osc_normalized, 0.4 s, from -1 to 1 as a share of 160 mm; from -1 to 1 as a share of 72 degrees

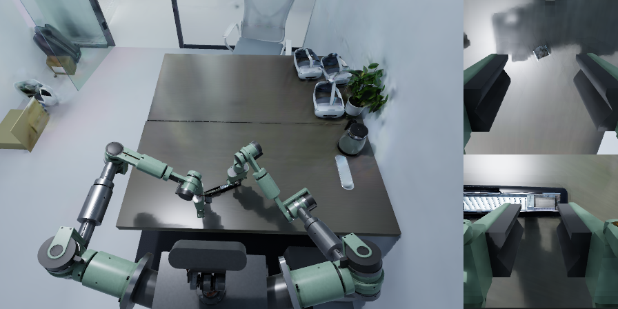R 508 -57 64, 21 3 -98, 44 -90 7, 25. L 360 110 41, 0 0 -100, -99 -10 0, 47. Camera -124 -50 1249, 56 2 -83, 4 -100 1

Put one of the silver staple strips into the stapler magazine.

[0.051, -0.020, 0.010, 0.039, -0.070, 0.005, 0.12, 0.000, 0.000, 0.000, 0.000, 0.000, 0.000, -0.28]
